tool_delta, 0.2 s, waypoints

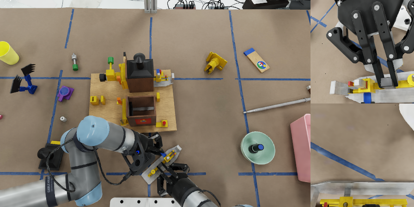R 30 750 33, -49 67 55, -75 0 -67, 16. L 23 754 88, 61 79 -9, -67 44 -60, 11. Camera 796, 1 94 35, 100 -1 0

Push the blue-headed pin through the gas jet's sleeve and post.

R500500500500500500511 L500500500498500499510
